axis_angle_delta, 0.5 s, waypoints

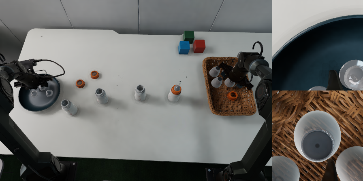R 431 -413 34, 12 -13 -98, -72 -69 0, 52. L 383 497 28, 19 4 -98, 24 -97 1, 45. Camera -4 1 858, 41 4 -91, 4 -100 -2

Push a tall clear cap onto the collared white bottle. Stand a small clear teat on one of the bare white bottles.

right position: 0.0 0.0 0.0; rotation: -0.19 -0.85 -0.50 0.2; gripper: 3.0
left position: 0.0 0.0 0.0; rotation: 0.62 -0.77 -0.11 0.1; gripper: 1.6
